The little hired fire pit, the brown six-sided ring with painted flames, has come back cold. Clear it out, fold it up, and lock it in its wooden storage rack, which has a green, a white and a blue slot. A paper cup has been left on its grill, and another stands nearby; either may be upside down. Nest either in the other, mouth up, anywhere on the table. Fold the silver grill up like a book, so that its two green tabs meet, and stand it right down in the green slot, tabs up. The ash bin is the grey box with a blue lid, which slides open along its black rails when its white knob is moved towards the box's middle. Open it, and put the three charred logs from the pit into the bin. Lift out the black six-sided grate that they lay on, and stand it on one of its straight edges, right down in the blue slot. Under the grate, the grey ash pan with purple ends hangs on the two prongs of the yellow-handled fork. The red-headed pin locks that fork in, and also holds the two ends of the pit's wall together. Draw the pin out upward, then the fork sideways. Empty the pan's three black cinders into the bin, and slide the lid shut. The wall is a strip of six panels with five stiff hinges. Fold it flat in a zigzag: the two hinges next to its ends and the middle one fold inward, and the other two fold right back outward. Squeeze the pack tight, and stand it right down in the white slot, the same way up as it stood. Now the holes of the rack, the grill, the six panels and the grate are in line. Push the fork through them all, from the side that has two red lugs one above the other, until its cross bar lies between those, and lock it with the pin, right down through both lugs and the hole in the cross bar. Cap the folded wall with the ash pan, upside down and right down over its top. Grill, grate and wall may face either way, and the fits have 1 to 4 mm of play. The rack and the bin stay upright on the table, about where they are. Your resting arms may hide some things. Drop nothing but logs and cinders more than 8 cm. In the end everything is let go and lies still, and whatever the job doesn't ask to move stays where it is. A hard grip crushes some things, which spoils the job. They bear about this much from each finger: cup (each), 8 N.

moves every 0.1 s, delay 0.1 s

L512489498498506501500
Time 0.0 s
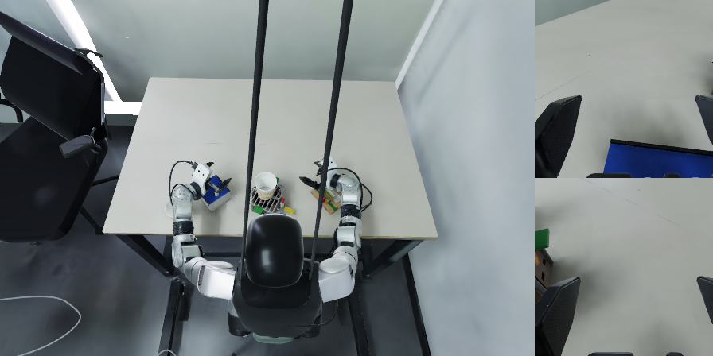C559 R541735399429537560566506575082e564712327 L467727393561528574575510435083e446720316

L524478495496513503500
L541467489492522506500
L551464484488527509500
L555470478484528513500
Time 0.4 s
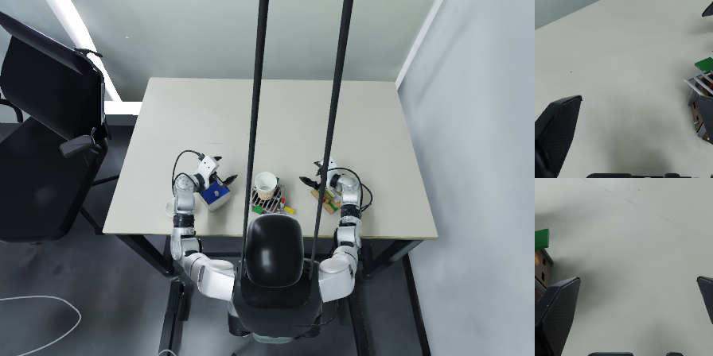C559 R541735399429537560566506575082e564712327 L476717392571534562562511422083e446714321

L553478473482526517500
L546492472481520520500
L538500474482515522500
L527509479484509519500
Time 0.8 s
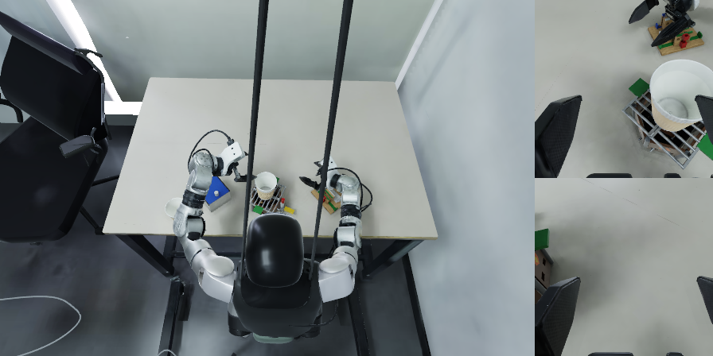C559 R541735399429537560566506575082e564712327 L495706383577556530533506406083e450700331

L518509485489505515500
L507509493493501508500
L502504498497499504500
Le498495499
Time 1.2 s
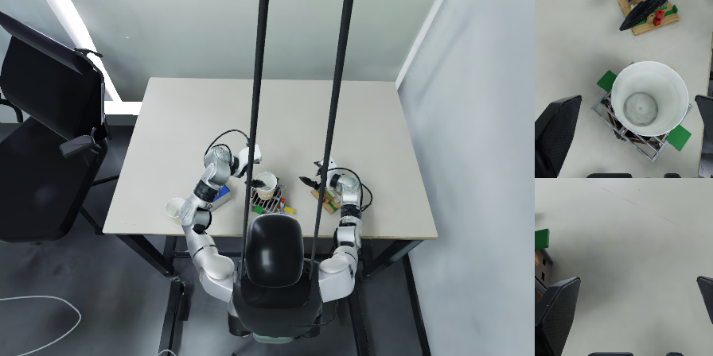C559 R541735399429537560566506575082e564712327 L502708378569571517525499403083e454694335

hold
L500497500
L501498500
L499497501
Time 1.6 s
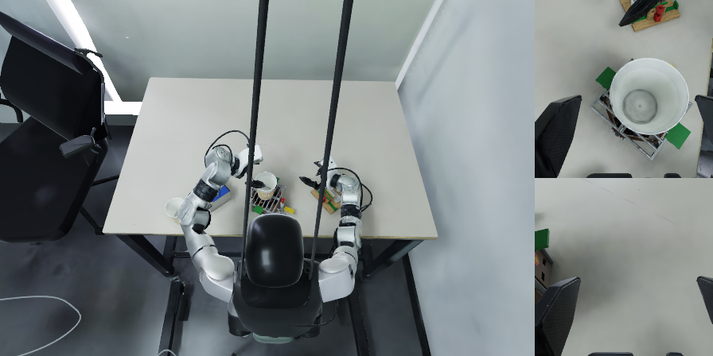C559 R541735399429537560566506575082e564712327 L502709378567572517526499403083e454693335

L500497501
L500498501
hold
hold
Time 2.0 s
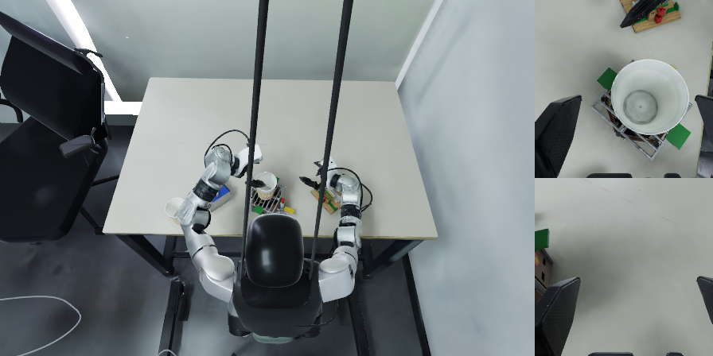C559 R541735399429537560566506575082e564712327 L502708378568572518526499403083e454693335

hold
L506511498499500499500
L512523497
L515526495498501498500
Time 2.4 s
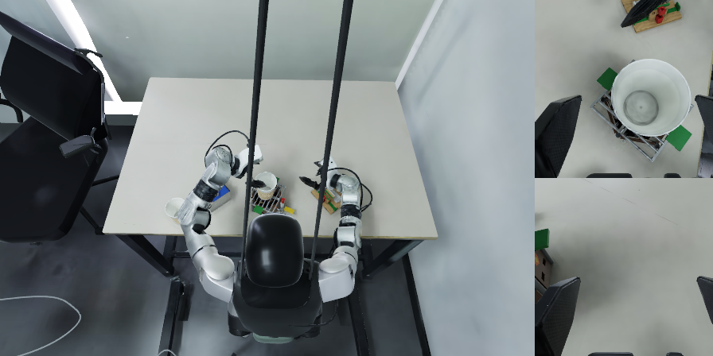C559 R541735399429537560566506575082e564712327 L502711378568571518527498404083e454694335

L513520496
L507510498500500499495
L504504498500501499495
L502501499500501500495
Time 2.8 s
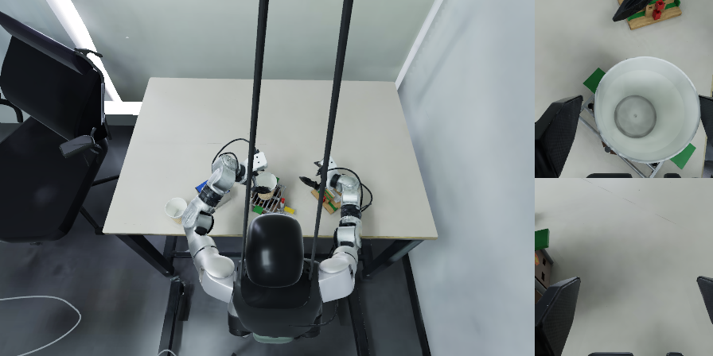C559 R541735399429537560566506575082e564712327 L506717377569571517527497404080e455699335

L502501498500501500495
L501502499500501500495
L501501499500501500495
L501501499500500500495
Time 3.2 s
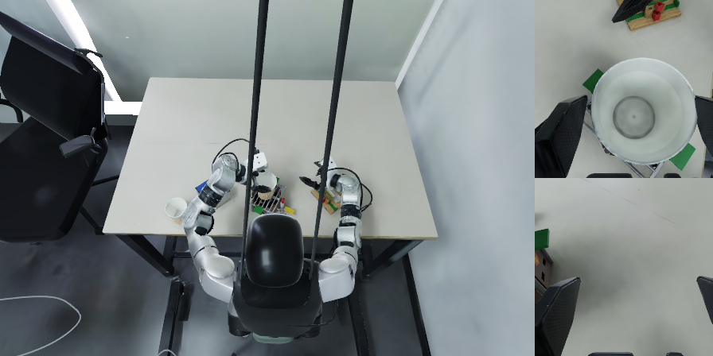C559 R541735399429537560566506575082e564712327 L506717377569571516526497404073e455699335

hold
hold
hold
hold
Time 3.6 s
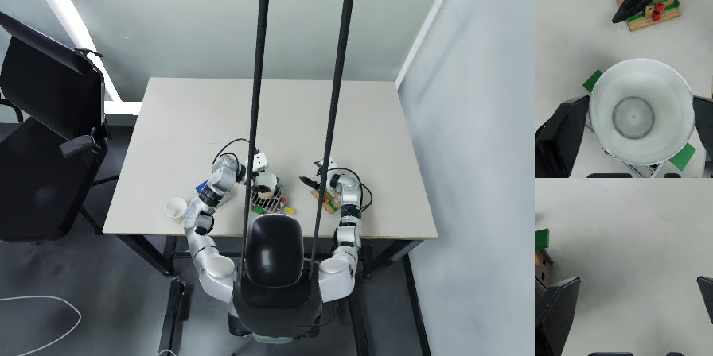C559 R541735399429537560566506575082e564712327 L506717377569570517526497404071e455699335

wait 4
L499487500
L499473501
L499469501
L498473501
L498486500
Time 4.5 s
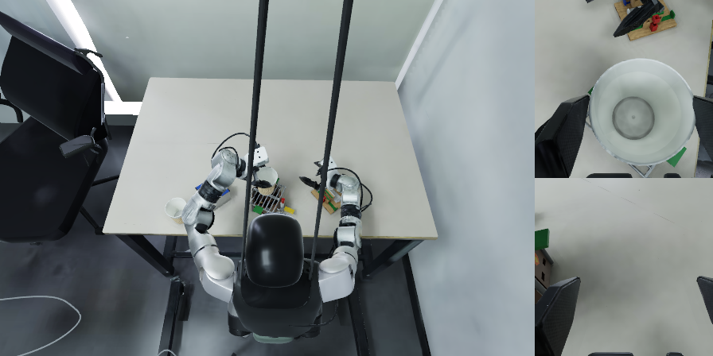C559 R541735399429537560566506575082e564712327 L506709377569570517526498404071e456695336

L499493500
L499498500
L499497501
L499497501
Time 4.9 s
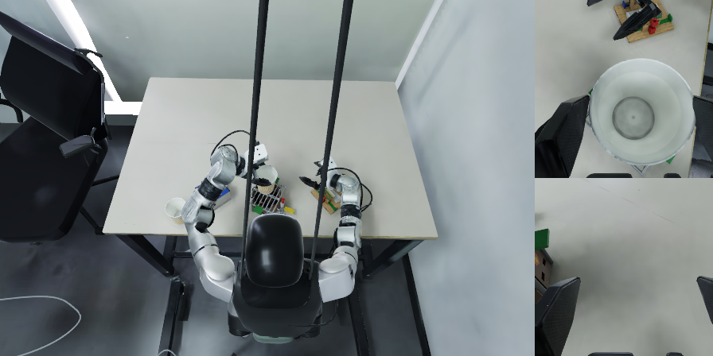C559 R541736399429537560566506575082e564712327 L506707377569571516527496404071e456693336

L499497501
L500498500
hold
hold
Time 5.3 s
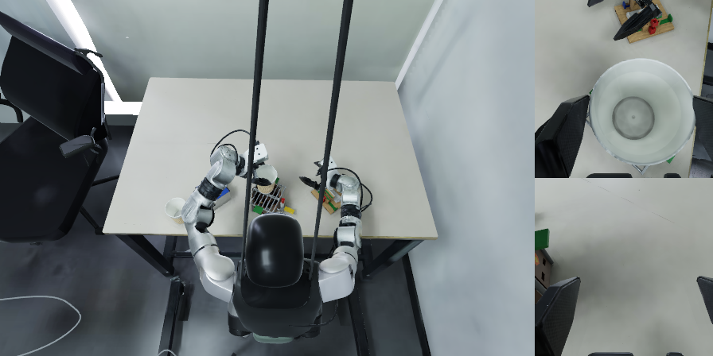C559 R541736399429537560566506575082e563713327 L506707377569571517527497404071e455692336

hold
R495501499495503506500 L483497500497494496500
R490501499491506512500 L465494499494487492500
R485501498485508519500 L445493495492479488500
R482501497482509523500 L437492492492475486500
R480502495478508525460 L432494489495473488500
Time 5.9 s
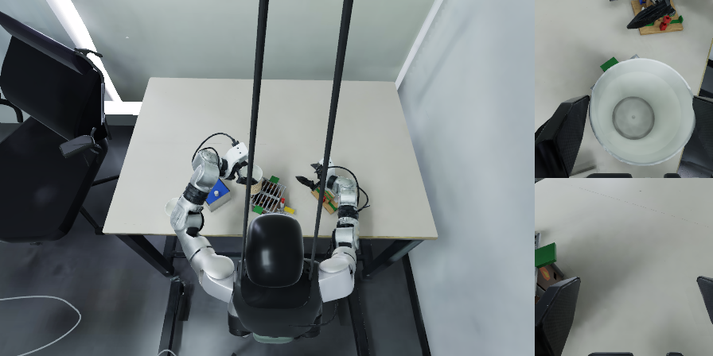C559 R537737399428534560569524568082e562714326 L491706377571566525544487411071e448694331

R477502494478507525460 L430493489497472491500
R477502493476505525460 L430495486499474496500
R474500492477503525475 L429496485501475500500e474493457
R476499492478501523487 L429499483502477505500e479490456
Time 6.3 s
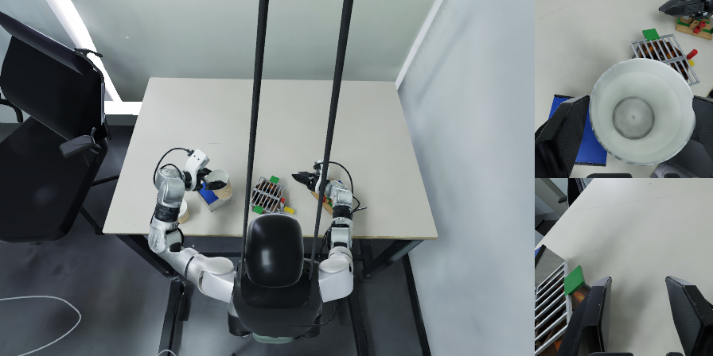C559 R529738396424528558561559552032e558715327 L465706373563564545570478432071e436696317

R477500491480499521500 L430497482503479509500
R482498493485498515500 L438500484503483511500
R486499494489498512500 L443501485504486513500
R491498496494499507500 L456499490504491511500
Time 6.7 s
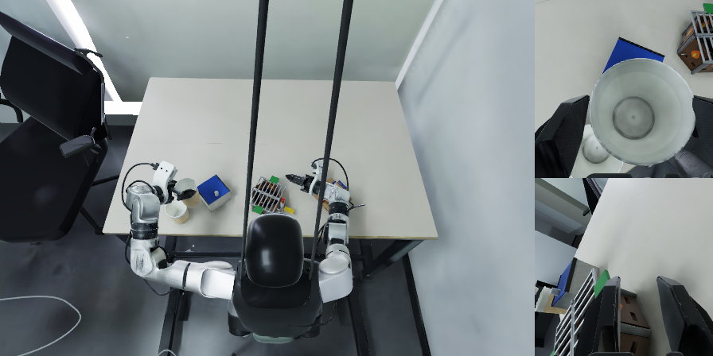C559 R523738394418523552547580537024e556713329 L441709366543570557586487451071e429693304

R494498498497499504500 L466497493504493510500
R496497499 L480496497503496506500
R498498499 L489498498501498504500
R498497500 L494498499
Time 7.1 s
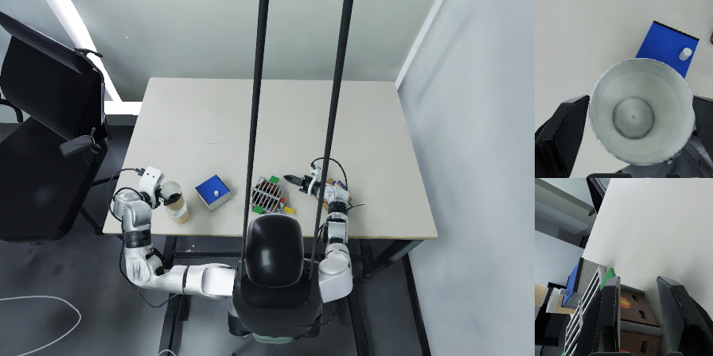C559 R521739393417522551543584534024e555713330 L431709364533571562590496457071e429693299

R498497500 L495500499
R498498500 L496502498
L496502498
L497502498
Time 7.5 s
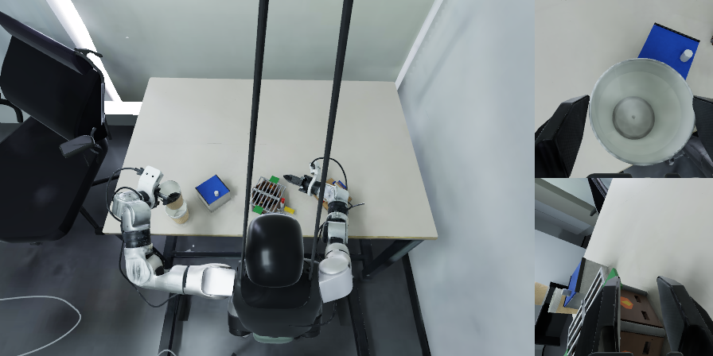C559 R521738393417521551542584534024e555713330 L431708364533571563590497457071e429692299

L498500499
hold
hold
hold
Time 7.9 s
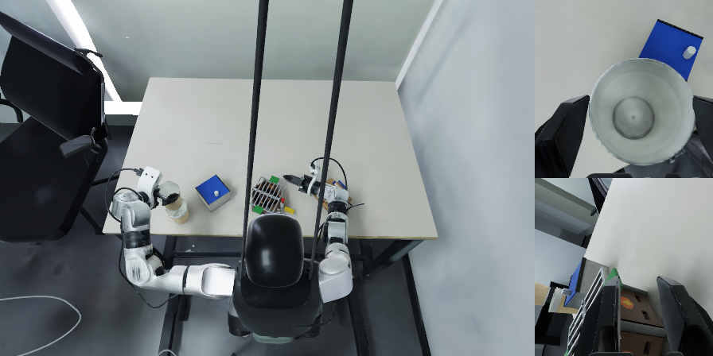C559 R521738393416521551542584534024e555713330 L430709364531571563590497458071e428693299

hold
L501503497
L502507494501499500500
L502513495
L502518498
L500526501
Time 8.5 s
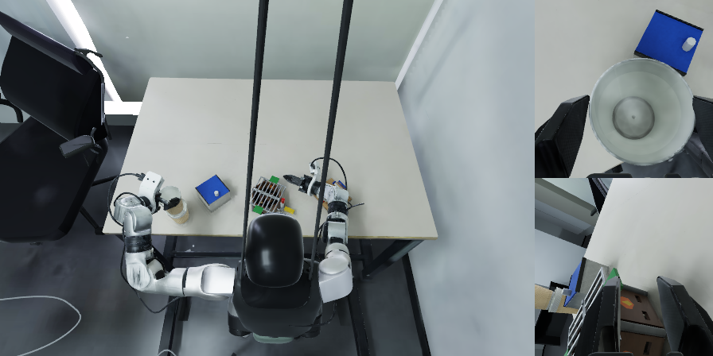C559 R521738393416521551542584534024e555713330 L431713362532571562591497458071e428696297

L500537502
L500536501
L500530501
L500522501
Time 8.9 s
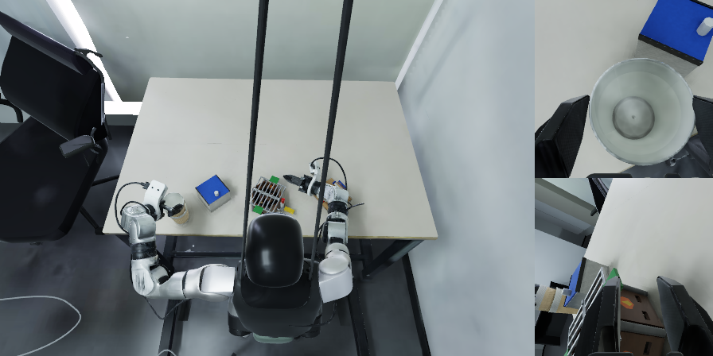C559 R521738393416521551542584534024e555713330 L430724362531571564591497459071e430704295

L501518501
L501511501
L501506500
L501503500
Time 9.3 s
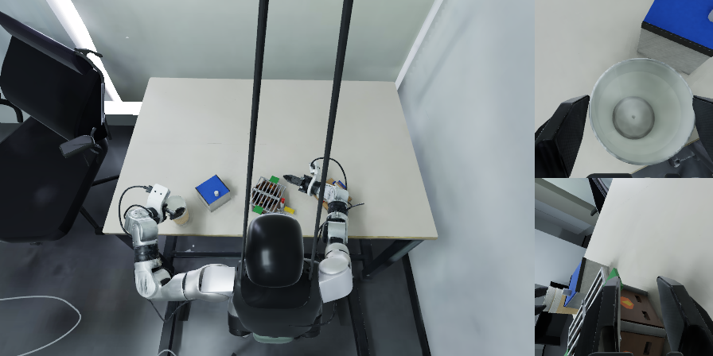C559 R521738393416521551542584534024e555713330 L430729362531571564591498458071e431707294

L501503500
L501503500
L501503500
L501502500
hold
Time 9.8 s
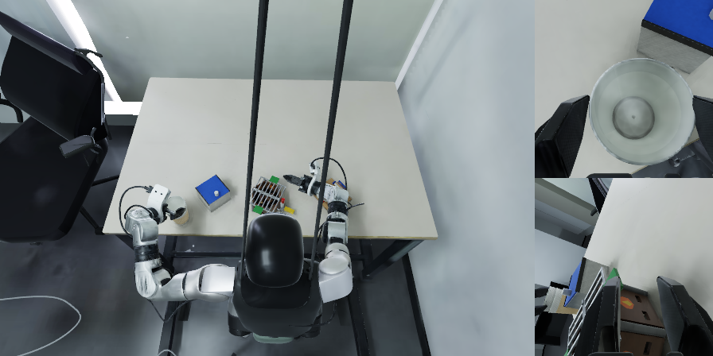C559 R521738393416521551542584534024e555713330 L430729362531571564591498458071e431707294

hold
hold
R489500498 L500500500500500500511
R478500495501501499500 L500500500500500500511
R472501493 L500500500500500500508
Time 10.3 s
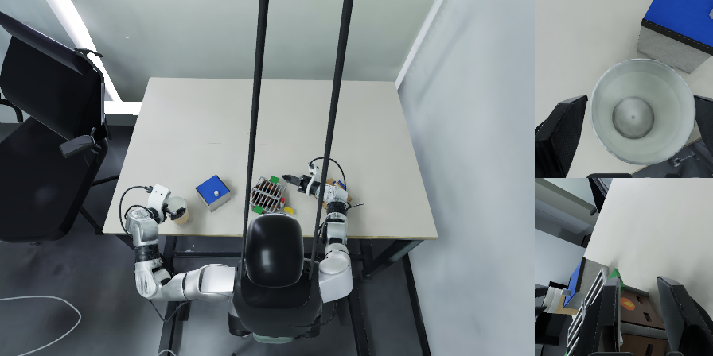C559 R518738393416521550542584534024e554714330 L431730362531571563591498458077e431707294

R478499496
R489500498 L498484495
R496501498 L496469490499500499500
R502502500500501500495 L497456489
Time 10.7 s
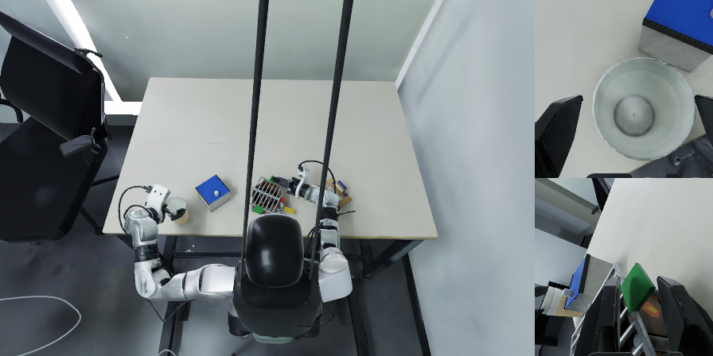C559 R511738391417521551543583535024e550719327 L430729362530571563591498459081e430707294

R501502500499500500495 L500452492
R501503500499500500492 L516474505503502498500
R501503499499500500492 L531498517504502497500
R501501500500500500492 L549519527503504497495
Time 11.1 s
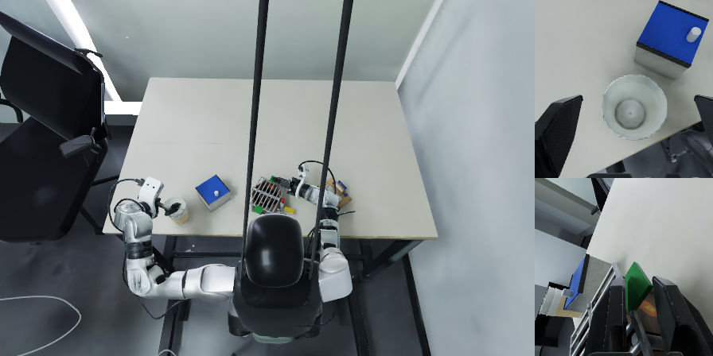C559 R511739391417521551542583535017e550719327 L431715361531570565591499458081e429700296

R501501500500500499493 L558527529500505499495
R501502500499501499495 L557528525498505501492
R501502500499501499495 L553528519496505503492
R501502500499500499506 L538522512496504503492
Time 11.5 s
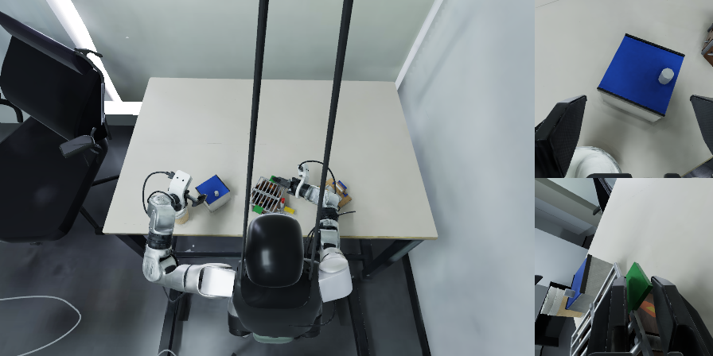C559 R511738391417520551542583536015e550719327 L450722371536567565588498453074e433708305

R500502500 L528516508496503503492
R501499500501501502500 L513509504497501502492
R501495500503502505500 L507504501499501501492
R500489499505503509500 L502502500500501501492
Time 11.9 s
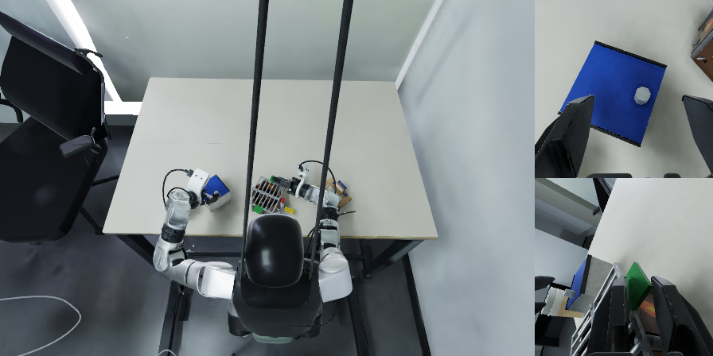C559 R511738391417520551542584535015e550719327 L460726374537570562587498450064e437711311

R499483499506503512500 L502500500500501500492e497495498
R497477497508500516500 L502499501500500500492e496494498
R496474496510497518500 L503500499500501499492
R495473494513496512506 L502500500500501499492
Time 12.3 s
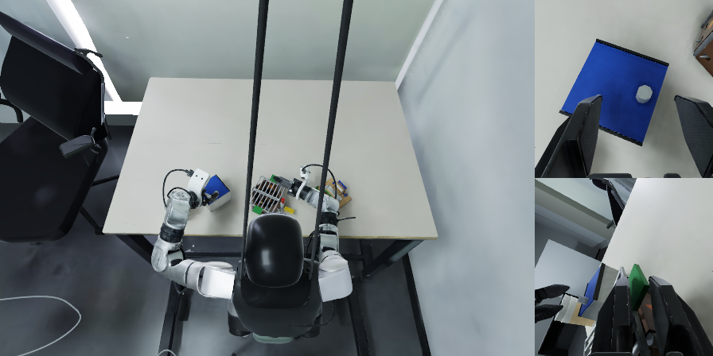C559 R511735391417509555535586538012e549722324 L459727374535571562587499451053e436710310

R494474491515497504500 L500499501500500500492
R492473487525497494506 L499498501500500501492
R490472484534497488506 L499499500500500500492
R488474481540498484500 L500500499500500500492
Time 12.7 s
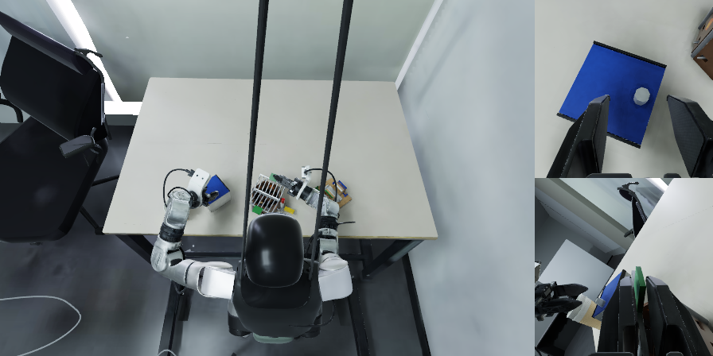C559 R510727388415494553530577557007e549724321 L460727374536570561587499450040e436710310

R486476478542498482506 L500500500500499500492
R484479475543497481500 L499499501501499500495
R483483473544497480500 Le497495497
R484490472544498480506 Le496494497
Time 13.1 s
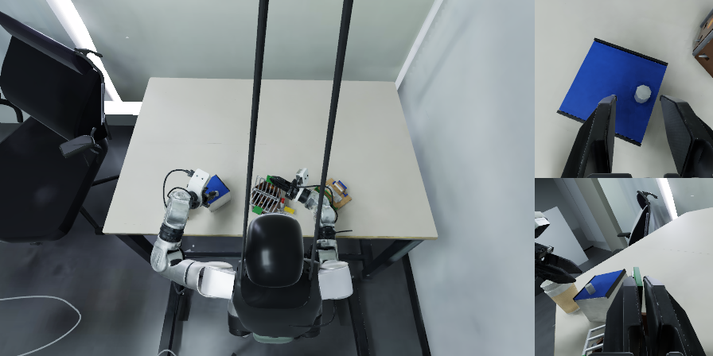C559 R507721381413490548542535584004e550729314 L460727374535571561587499451031e435709310

R484493471544498480500
R484498470544498480500 L502502499
R484501470543497480500
R485506472542497480500
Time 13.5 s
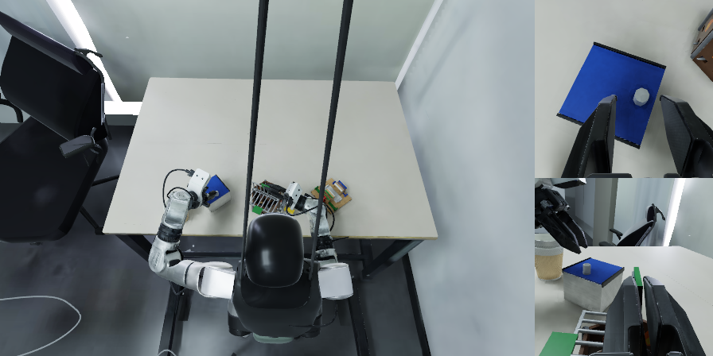C559 R502720372410489542544480588004e551731308 L460727374536570562587499450031e435708309

R486509474540498481500
R488514477537498482500
R489516478535498483500
R491517482532498484500
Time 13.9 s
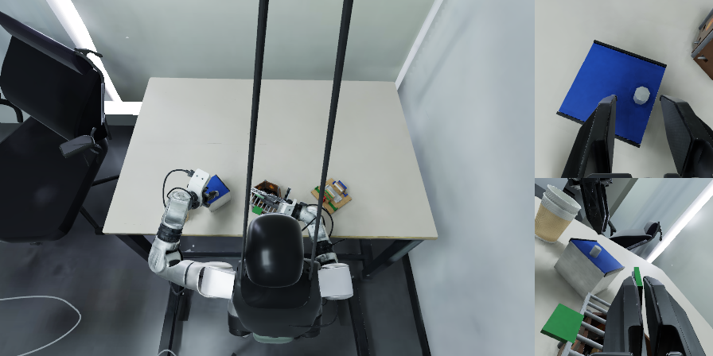C559 R498723365408493537533434567004e552732305 L460727374536570562587499451031e435708309

R492518484530498486500 Le497494498
R494518487526498487500 Le496493498
R495517489523498488500
R497513493518499490500
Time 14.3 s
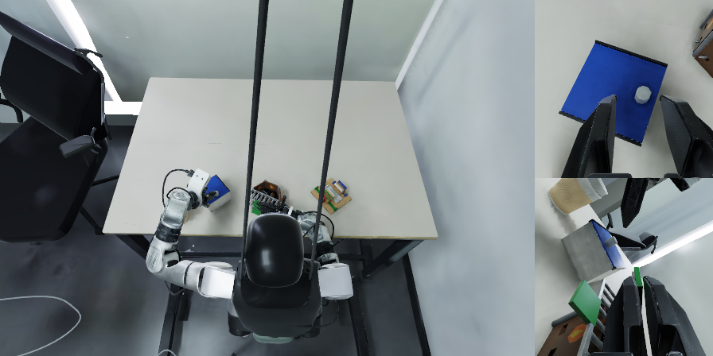C559 R496728361406496535520412543004e553732305 L460727374535570562587500450031e434707309

R498511495515499492500
R499506498509500496514
R500503499504500498507
hold
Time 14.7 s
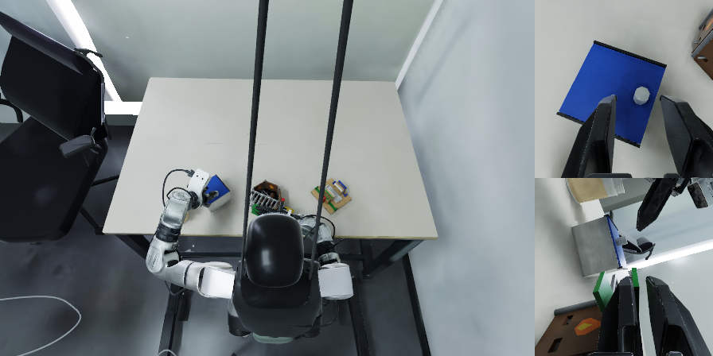C559 R495731359406499533510404525011e554732305 L460727374536570562587499450031e434707309

hold
hold
hold
hold
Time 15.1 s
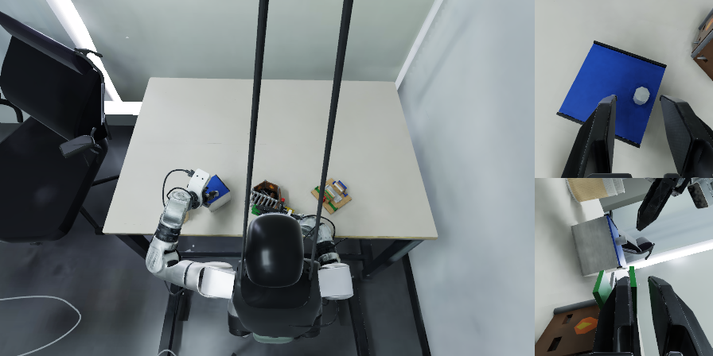C559 R495731359406499533510404525011e554732305 L460727374536570562587499450031e434707309

R509501497
R518501493
R520501492503501499500
R517501494505502499500
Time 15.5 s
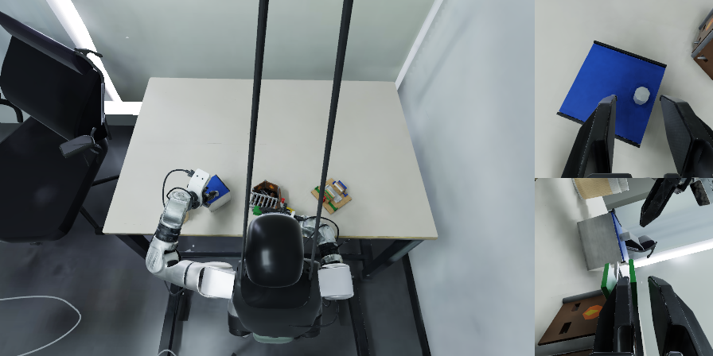C559 R499732358406500534508404525011e556732303 L460727374536570562587499450031e434707309

R509507496513505495507
R504515497518509491507
R500515498518509490508
R500512500515507491500 Le498495499
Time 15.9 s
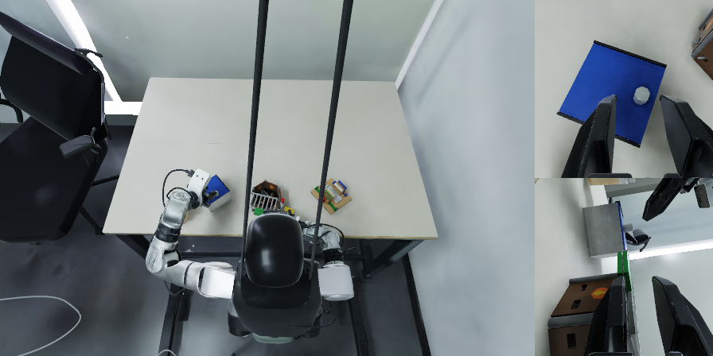C559 R502735356408501540504401510018e557733299 L460727374536570562587499450031e434706309

R500506501509504495500 Le498494499
R500503500504502498500
hold
hold
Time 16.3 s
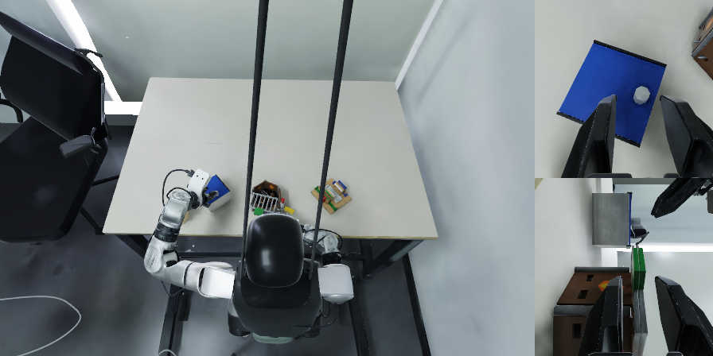C559 R502737356410502544497400499021e556733296 L460727374536570562587499450031e433705308

hold
hold
hold
hold
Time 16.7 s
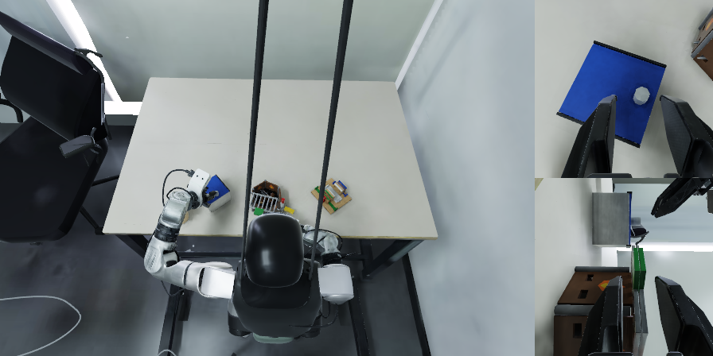C559 R502737356411502545497400499021e555733296 L460727374536570562587499450031e433705308

hold
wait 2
R494499502500491501500
R488497504500483502500
R484499504499483502500
